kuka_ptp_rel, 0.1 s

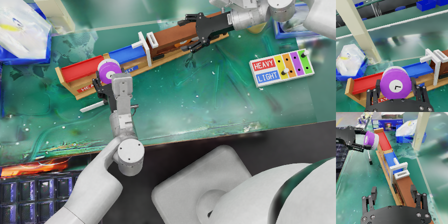R joints 58 64 -72 -93 62 10 35, 500 -124 196, 39 82 -42, 90 -43 0, 70. L joints -68 52 101 -117 -70 2 52, 513 109 179, 92 -24 -31, -31 -92 -22, 61. Camera 192 124 948, 19 -12 -97, -53 -85 0

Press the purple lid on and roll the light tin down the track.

R: GRIP(70.6)
L: PTP_REL {A1 1.56, A2 0.32, A3 0.72, A4 3.05, A5 4.59, A6 -5.17, A7 -0.24}
L: GRIP(50.0)
